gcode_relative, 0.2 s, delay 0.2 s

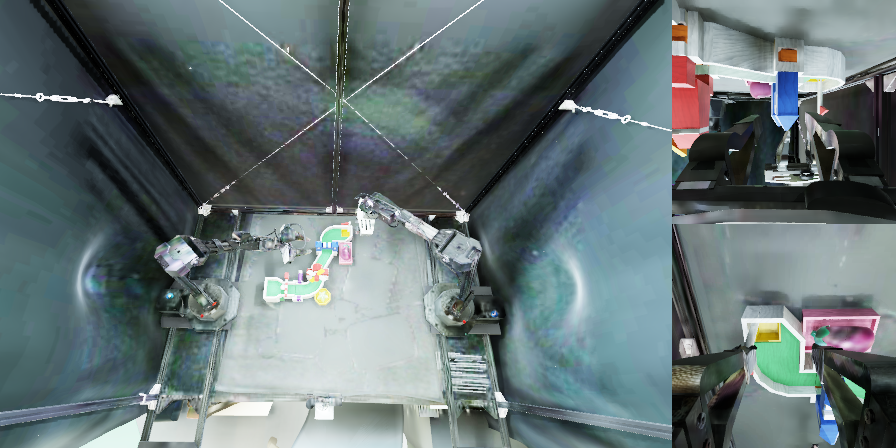R 298 -97 133, 1 14 -99, -100 0 -1, 39. L 225 110 104, 16 -89 -42, 98 18 0, 41. Camera -234 9 1226, 45 -1 -90, 2 -100 2

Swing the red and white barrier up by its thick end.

T1 G91 G1 X-16.7 Y-21.0 Z5.4 A-1.4 B0.2 C0.0 S39.8
T2 G91 G1 X-3.0 Y4.2 Z3.7 A2.1 B1.4 C3.9 S41.8
